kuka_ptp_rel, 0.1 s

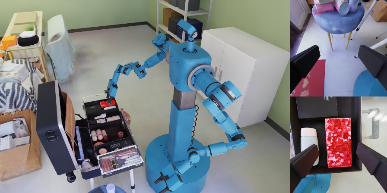R joints 132 -62 38 104 35 -95 -128, 489 -392 183, 35 0 -94, 1 -100 0, 72. L joints -50 -92 104 -116 26 32 -20, 331 409 14, 74 -1 -67, -2 -100 0, 72. Torso joints 144. Base. Camera 667 1197 1284, -25 -79 -56, -95 30 0

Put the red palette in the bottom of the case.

R: PTP_REL {A1 0.00, A2 0.00, A3 0.00, A4 0.04, A5 -0.05, A6 0.02, A7 0.00}
